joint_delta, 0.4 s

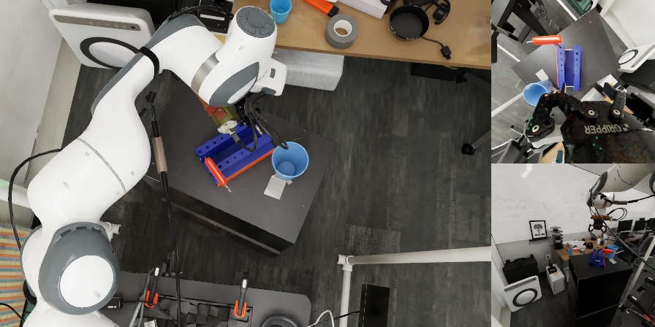R joints 57 53 -79 -99 57 96 14, 612 5 225, -12 12 -99, 74 67 -1, 88. Camera 244 -86 1257, 23 4 -97, 16 -99 0

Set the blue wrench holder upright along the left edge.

R499502502498502499498496
